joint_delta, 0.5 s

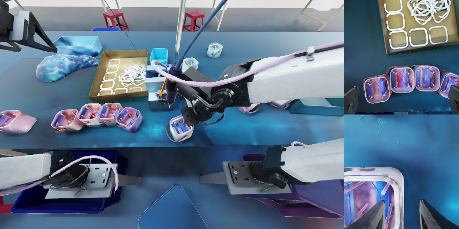R joints 54 86 49 -37 10 29, 199 -84 83, 30 13 -95, 39 -92 0, 34. L joints 12 73 91 -78 5 12, 275 353 321, 49 1 -87, -1 -100 -2, 90. Camera -23 -1 457, 54 -2 -84, -2 -100 1

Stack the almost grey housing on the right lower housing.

R501537455583503500472
